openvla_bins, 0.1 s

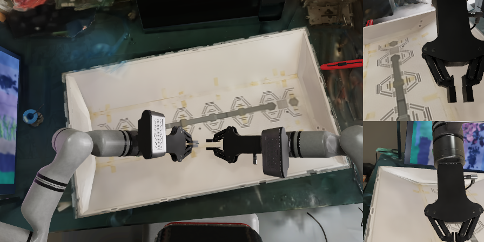R 76 61 777, -83 5 56, 0 -100 8, 13. L 33 61 805, 76 5 65, -1 100 -7, 3. Camera 867, -5 -24 -97

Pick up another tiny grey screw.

127 129 130 128 128 128 50 130 129 128 127 129 127 0
